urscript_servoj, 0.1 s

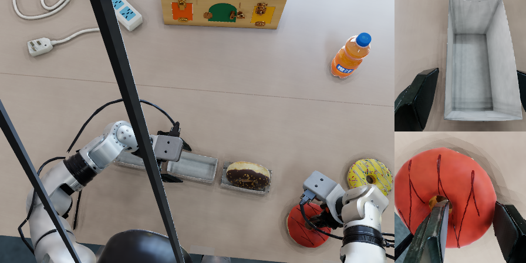R joints -64 -77 78 25 35 23 71, 235 -289 25, -13 26 -96, 83 -50 -25, 38. L joints -45 46 -38 2 -21 24 -63, 268 32 39, -2 -77 -64, -100 0 3, 72. Camera 94 -48 917, 28 7 -96, 25 -97 0
servoj([-1.1117, -1.3510, 1.3534, 0.4293, 0.6156, 0.4060, 1.2438]) # right
rq_move(136) # right
servoj([-0.7825, 0.8097, -0.6586, 0.0284, -0.3708, 0.4175, -1.1075]) # left
rq_move(31) # left

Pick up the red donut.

servoj([-1.1352, -1.3804, 1.3527, 0.3930, 0.6149, 0.4275, 1.2614]) # right
rq_move(255) # right
servoj([-0.7863, 0.8288, -0.6463, 0.0237, -0.3834, 0.4154, -1.1299]) # left
rq_move(26) # left
